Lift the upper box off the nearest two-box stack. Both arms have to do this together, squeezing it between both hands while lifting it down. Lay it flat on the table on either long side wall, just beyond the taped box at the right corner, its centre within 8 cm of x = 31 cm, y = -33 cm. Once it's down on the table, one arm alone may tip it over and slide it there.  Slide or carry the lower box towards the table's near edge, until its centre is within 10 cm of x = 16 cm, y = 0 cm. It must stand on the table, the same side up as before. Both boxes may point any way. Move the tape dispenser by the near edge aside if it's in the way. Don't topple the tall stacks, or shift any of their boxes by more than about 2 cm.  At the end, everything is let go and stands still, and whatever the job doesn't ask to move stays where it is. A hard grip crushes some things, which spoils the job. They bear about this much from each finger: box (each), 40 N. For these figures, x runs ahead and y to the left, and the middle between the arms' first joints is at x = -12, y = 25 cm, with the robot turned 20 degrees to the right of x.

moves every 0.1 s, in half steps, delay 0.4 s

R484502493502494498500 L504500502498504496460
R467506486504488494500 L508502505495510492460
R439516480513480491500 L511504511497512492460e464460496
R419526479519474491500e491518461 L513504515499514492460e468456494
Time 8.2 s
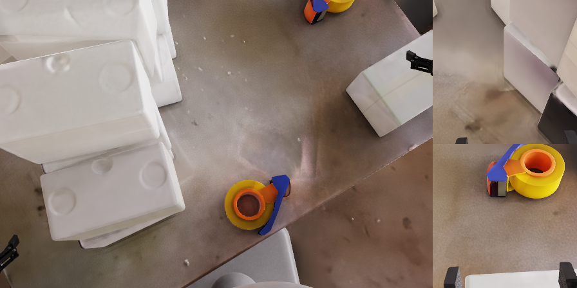C577 R602680340459558570586499551071e623684227 L400684250520560578598495479071e429674140

R397538475529468492500e475532446 L511510511508510501472
R386546470537466488500 L509508513519506509488
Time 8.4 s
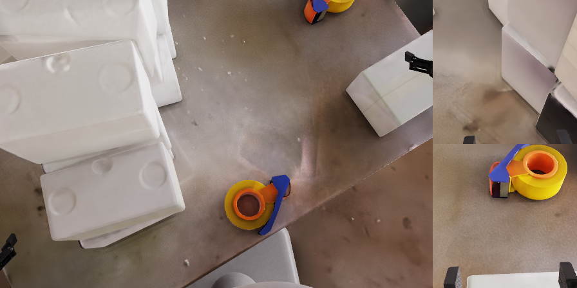C577 R600680339458557570585497553071e623685226 L400684250522560577597493477050e428673140

R374542462543466493500 L504510506529502518500e552514477
R373534456544468495500 L500510500535500522500e564514474
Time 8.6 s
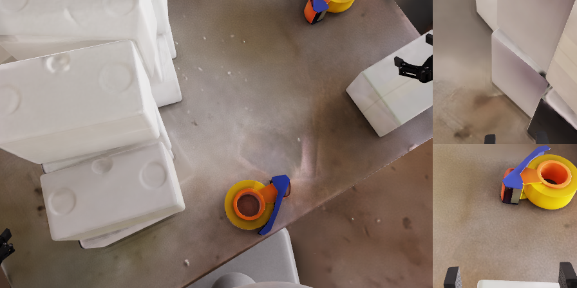C577 R593681338454554570580490560071e621686223 L402684252528559576596490472021e425670140

R375528448546470495500 L499516490534500524500
R376522440548472495500 L497516492534500526500
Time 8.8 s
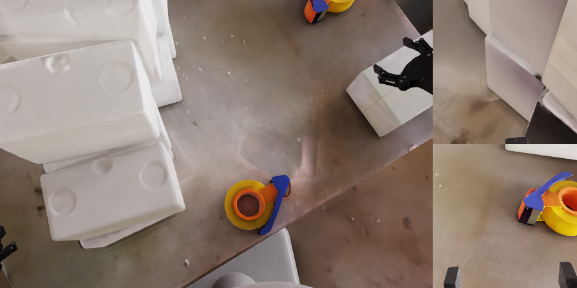C577 R583684336448547571571478567071e619690218 L403685253530557577595493469000e425669139

R380516432546472497500 L498512494534500528500
R381512426546472497500 L500512496534502528500
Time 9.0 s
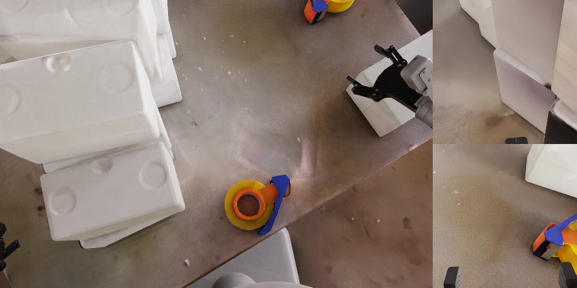C577 R573686333442540571564468570071e615694213 L402685254527551582595503468000e429671138

R387506426548476495500 L504510498532504528500e542522507
R387504424546476495500 L506508502530506528500e530520508
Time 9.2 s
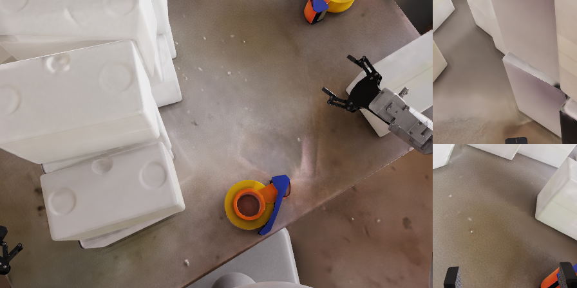C577 R557688327434525571553449568071e608698205 L402687253522540589593519469000e438674136

R389500423548474495500 L514510505524510530500
R391498423550474495500 L515508509524510530500
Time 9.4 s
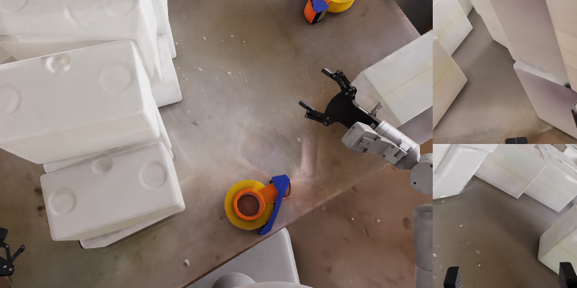C577 R545689321427514567545436562071e604699199 L402688253518531593590534471000e445678136

R399500427548474495500 L519504513522512532500
R402496429548474495500 L521504517518514531500
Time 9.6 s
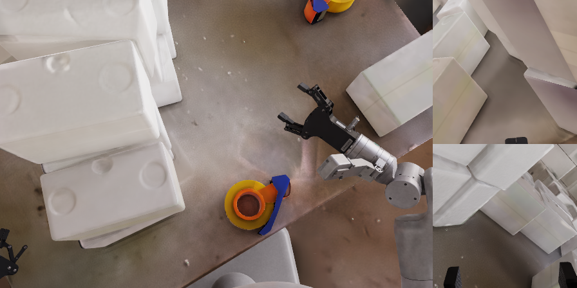C577 R534690313422504562537423552071e600700194 L402689253517522596584547474000e449681137

R412494438551476493500 L525500520514518531500
R418492442551478493500 L527498522512520531500
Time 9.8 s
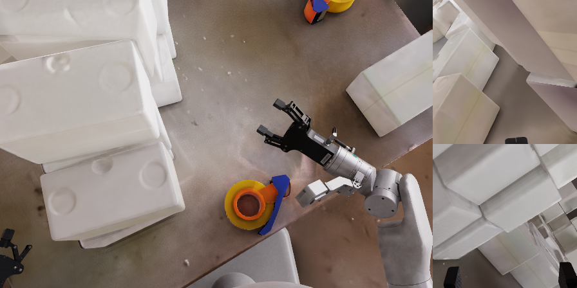C577 R525689307417497556532415543071e598700192 L403690253519517597579556475000e450682138

R427492451551478493500e499512538 L529498522508522533500
R433490455553476491500e536506559 L529500522504524532500
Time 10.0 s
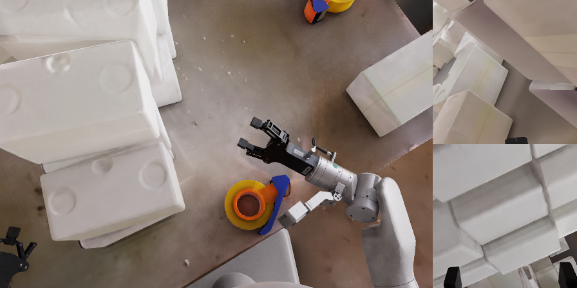C577 R512690297411489544524406525071e592702191 L406690254522511597568570476000e451686141

R448500463549478487500 L525498518500522530500e453492507
R462496475543482491500 L521498513498520528500e454486501
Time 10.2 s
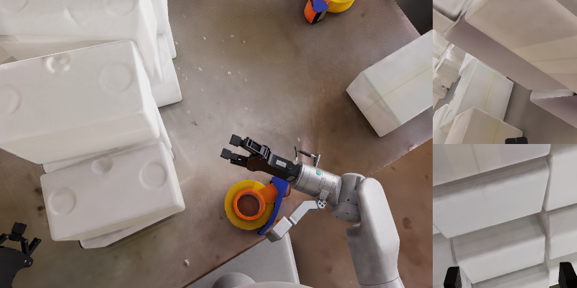C577 R505690292408486536520403513071e587704192 L408690256526510596560576476000e451688143

R475498484533484492500e552492570 L518500507497518522500
R483498491529486492500e556486568 L514502505495516518500
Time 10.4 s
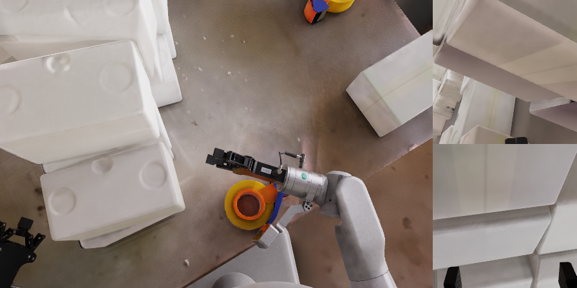C577 R495689285404482523516402491071e586706196 L412690258534511593545585473000e447689145

R490504493521490491500 L510502503495512514500
R494500498512496495500 L506500502497508510500
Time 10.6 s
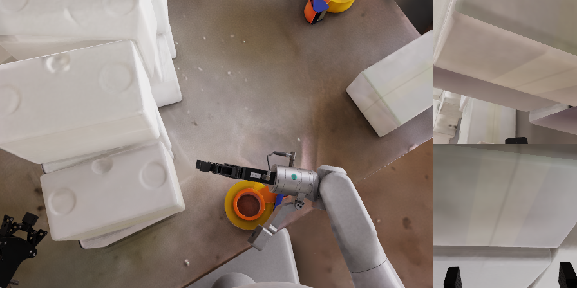C577 R490689282402483513513404475071e590706202 L414690260540515591534589470000e442689146

R498500500506498498500
Re513494513
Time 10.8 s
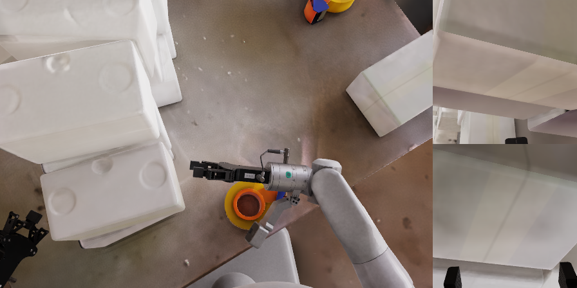C577 R488688280401484506513407465071e594705208 L415690261544520588525591467000e438687146

Re511496509
hold
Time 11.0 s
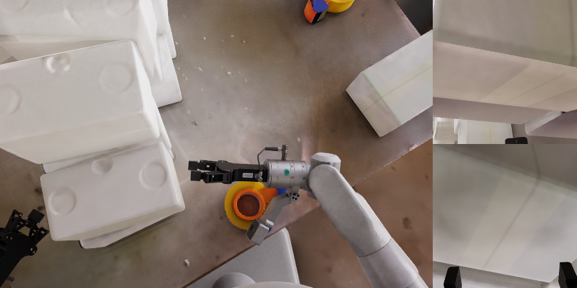C577 R487689280401486502511409460071e596704212 L416690261546522586521591465000e436687147

hold
hold
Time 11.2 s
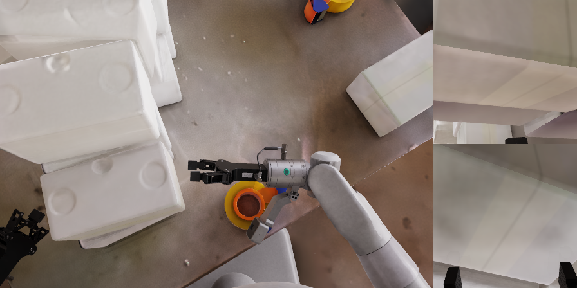C577 R487688280401487501511410458071e597704214 L416690261547524585519592465000e435686147

hold
R486500497 L514500503
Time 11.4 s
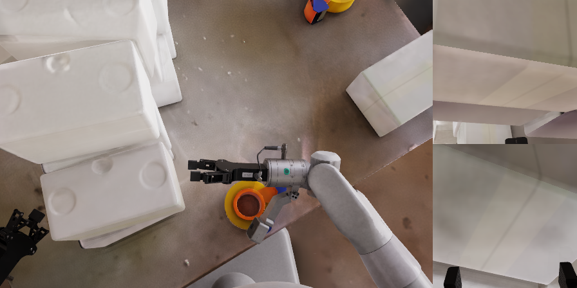C577 R487688280401487501511410458071e598704214 L416690261547524585519592464000e435686147

R470500494 L528500508
R464498492 L533500510
R466496492e491504513 L534500508500498498500
R474496492e499500514 L528498506
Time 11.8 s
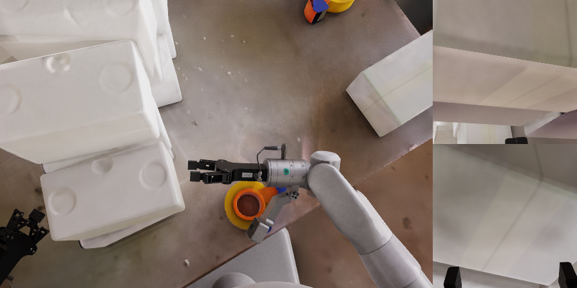C577 R486689280401487501511410458071e598704214 L417690261547524585518592464000e436687147

R485500491500496500500 L522496503502502498500e505494492
R491500491 L516498503e497492492
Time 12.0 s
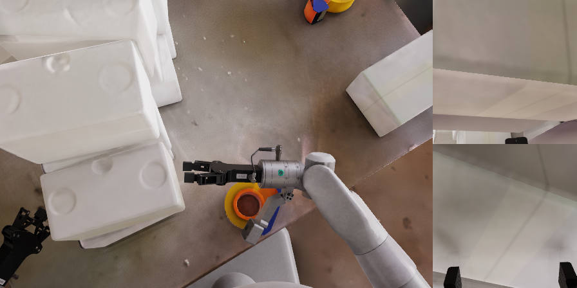C577 R483689279401488501511410458071e596704215 L420691262547524585517592464000e437687147

R493500489 L514502501
R493500489 L512502501
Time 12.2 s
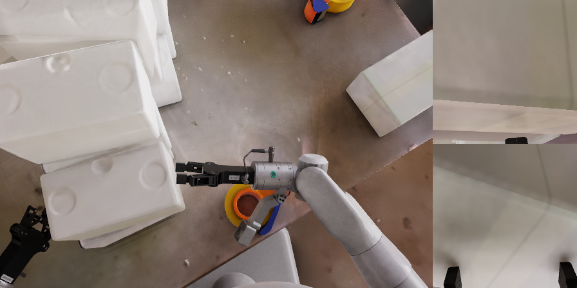C577 R480689278401487501511410458071e595705215 L423691263546525585518592464000e439688147

R495500490 L512502499
R495500490 L512502499
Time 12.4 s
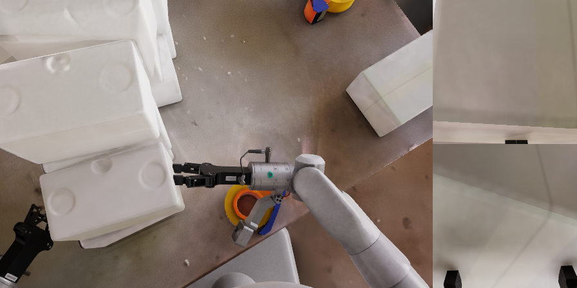C577 R479689278401487501511410458071e595705216 L424690263546523586518592465000e440688146

R495500490 L512502499
R495498490 L512502499
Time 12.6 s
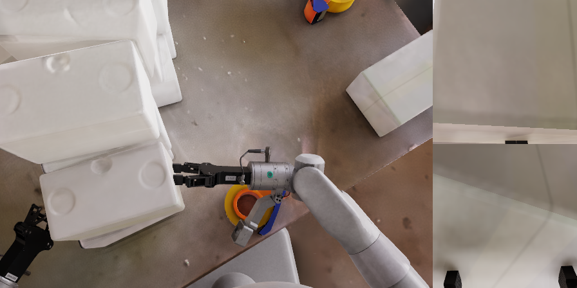C577 R479689278401487501511410458071e595705217 L424690263546524586518592465000e440688146

R495498490 L512502499
R495500490 L512502499
R495500490 L512502499
R493498487 L516500499500506498500
R491498485 L520500499502506498500
R491494479500496502500 L520496495500510496500
R496490476500494502500 L523494491498514494500
R500488472500494500500 L529490488497518490500
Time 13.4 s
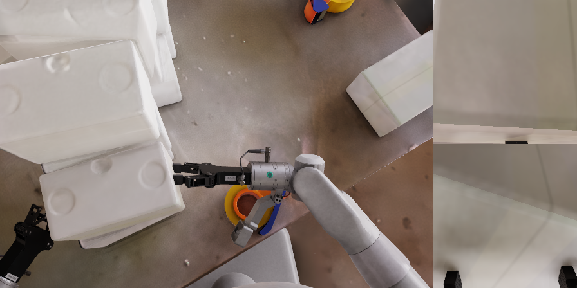C577 R479689278401487501511410458071e595705216 L424690263546524586518592465000e440688146

R506486468500494500500 L533488486495522486500
R512484471 L537488488495526486500
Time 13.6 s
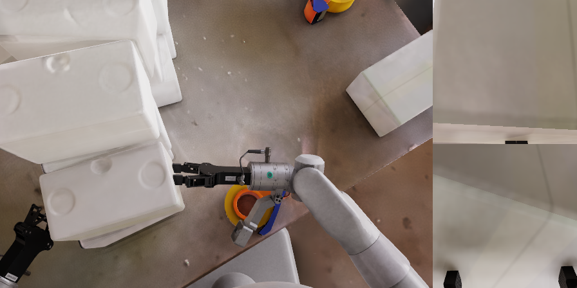C577 R479689278401487501511410458071e595705216 L424690263546523585518592465000e439687146

R516486473502496502500 L541488491493526486500
R522486477e532486496 L547488493493524486500
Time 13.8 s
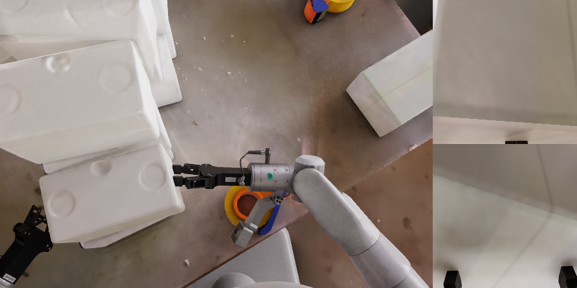C577 R479688277401487501511410458071e596705216 L424690262550524583519591463000e436685145

R525486480502496502500e536482496 L550488495493524486500
R533484482504498500500 L556488498491524483500e447456507
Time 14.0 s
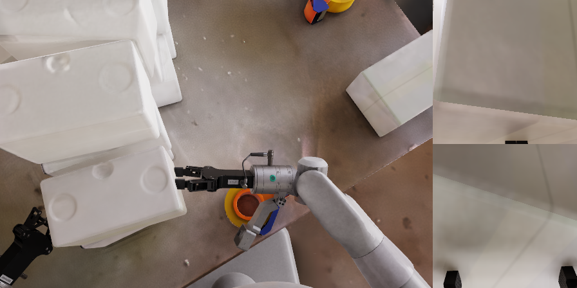C577 R480687276401488500511410458071e597704215 L426689261556523579521589459000e432682144

R537484482 L558488498489524483500e447454511
R535488484502498502500 L556490498491520485500
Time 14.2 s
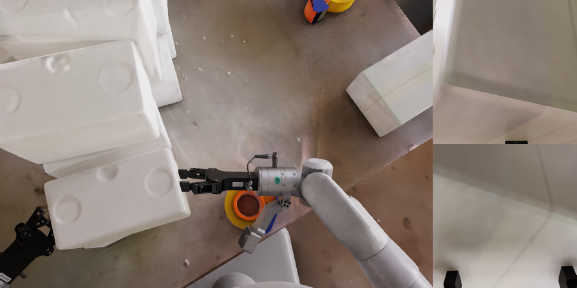C577 R482687275401487500511410458071e598704214 L428688260561523575521587456000e427679144

R531490486502500502500 L552490499493516487500
R515490487 L536490498497510492500
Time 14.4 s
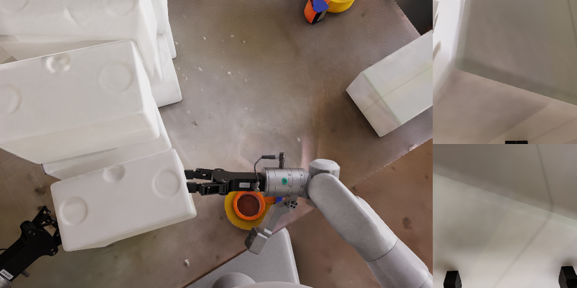C577 R486685274401487500511411457071e603701213 L432687260569522569522584451000e422674145

R501492486 L524492496500506496500
R495494488 L518492497502504496500
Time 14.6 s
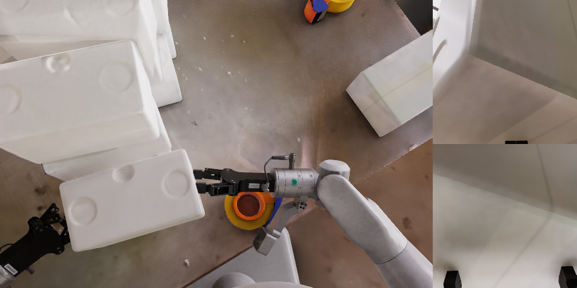C577 R489684274401487501511411456071e606700212 L436686260573521564523582447000e417671146

R495492488 L516492497502504496500
R495492488 L516492497502504496500
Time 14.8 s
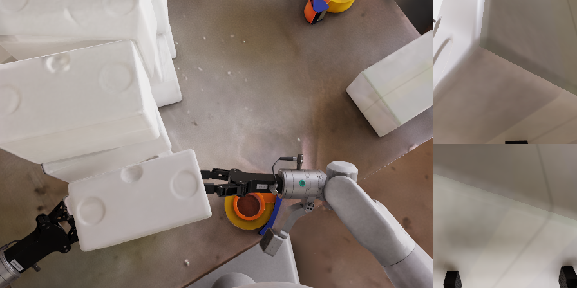C577 R493684274401487502511411455071e608698211 L439686260577520561523579444000e415669147

R495492488 L516492497502504496500
R495492488 L516492497
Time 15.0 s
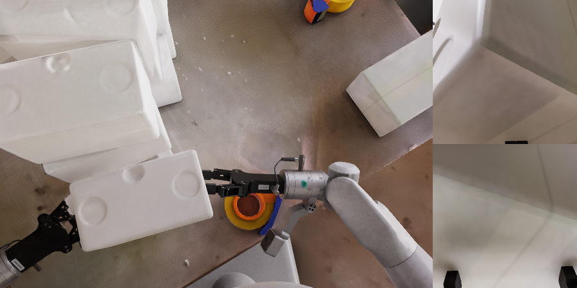C577 R494684274401487502511411455071e609698210 L440686260578520560523579443000e414669148

R495494488 L516492497
R507492486502496504500 L528490498498508494500
R517488487502496506500 L540488501497512492500
R533488492500498504500 L558486502495516490500
R545484493500500504500 L568484502493516486500
R560484496502502506500 L584482508489518483500
R572484501502504506500 L593482512487520483500e457480541
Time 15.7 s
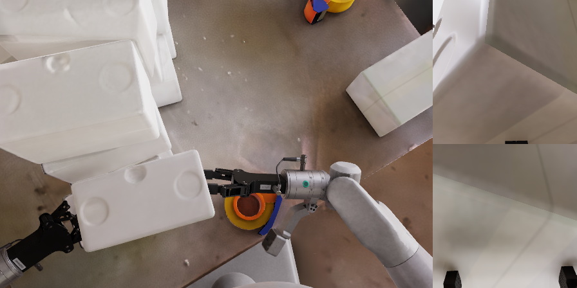C577 R495684274401486502511412454072e610697210 L442686260579520558523578442000e413668148

R578486507498506506500 L599482515485520483500e455480549
R577488511496506506500e547450483 L601484515485518485500
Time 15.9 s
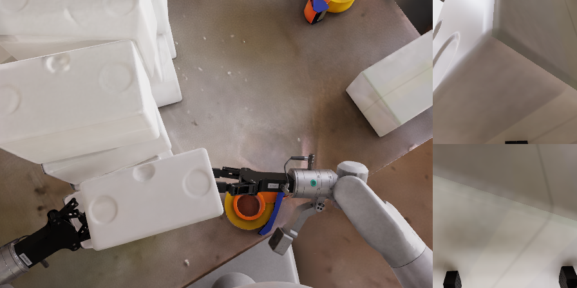C577 R500683275401485503512412454072e612695208 L446685261582519554523575439000e411667150

R577490517496504506500e543452491 L599484519487514485500
R573494519494504504500 L597486520487512487500
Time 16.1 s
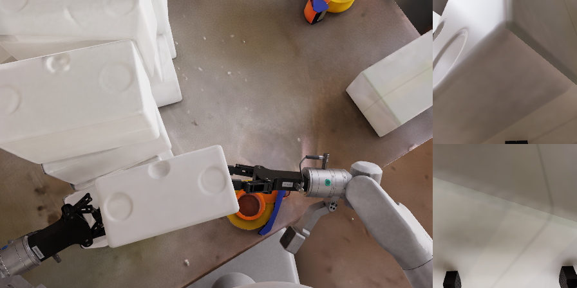C577 R507682276401484505512413453072e616692206 L453684263585517549524571434000e408666153

R570496527490506503500 L594490526485508489500
R570498533488506503500 L594488530485506489500
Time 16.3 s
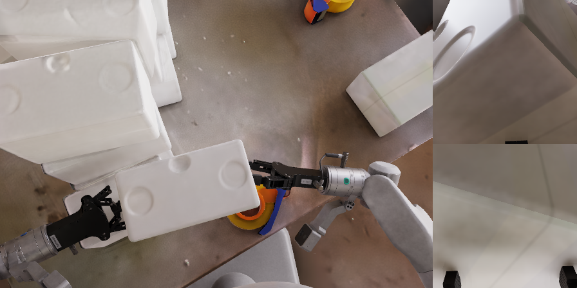C577 R516681279402482509512412453072e620688204 L462683265589515544524566429000e403664159

R567500543486504505500 L594488534485502489500
R567500551484506505500 L593486542487500489500
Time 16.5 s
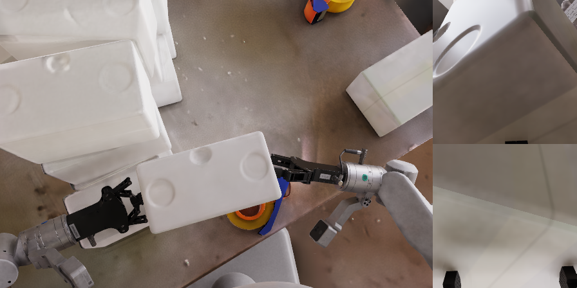C577 R524680282403480512512412454072e624683203 L471682268591513541525561424000e399663165

R560502562478506503500e524472534 L589488552487494489500
R553506572472506500500e529464546 L587492556485490489500
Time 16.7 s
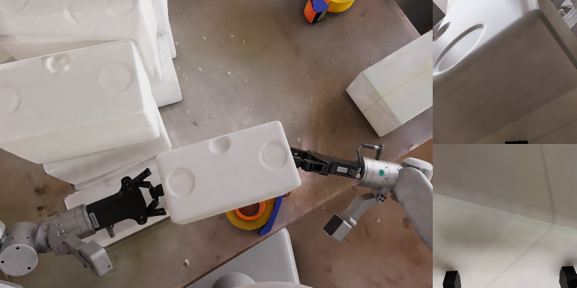C577 R531680285403480516512411456072e625681202 L477682271591513539526556421000e396662170

R543516581466504494500 L578504561483484491500
R534522588460504491500 L572510567480480493500
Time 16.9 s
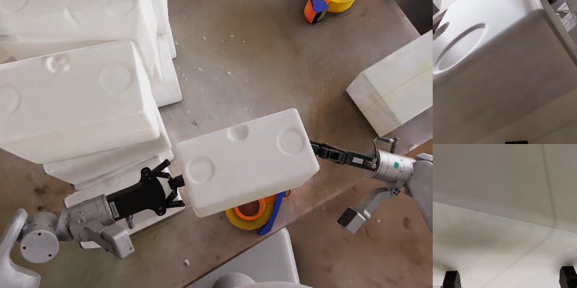C577 R541681292405479521511408462072e627679204 L488683276591514539528548417000e397669178

R516526585459502487500 L560516562480478497500
R503526580461500483500e521442582 L552518556482478499500e561556544
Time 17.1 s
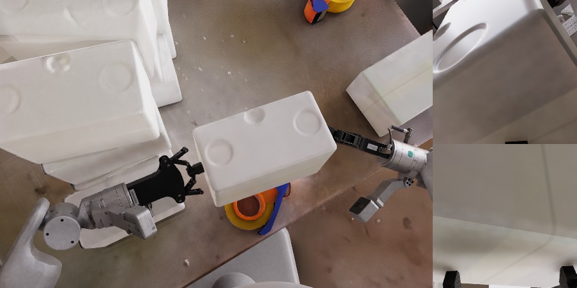C577 R547681298406480526511406468072e629678206 L494684281590514540531544416000e400676183

R487526569463498478500e513446581 L543524547482476499500e560548532
R480524563464496474500 L539524541482476497500
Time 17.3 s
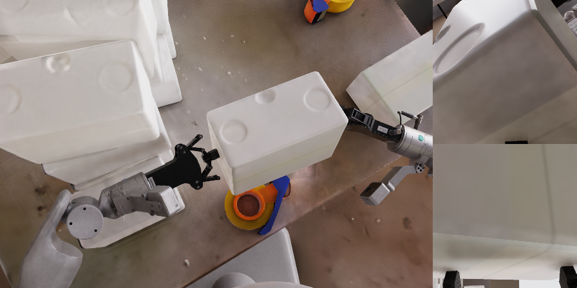C577 R554685311407487534508402484072e632674213 L502686290587516547540535415000e406685190

R470526554468492472500 L534528532484478501500
R463524552472492472500 L532528530486478501500
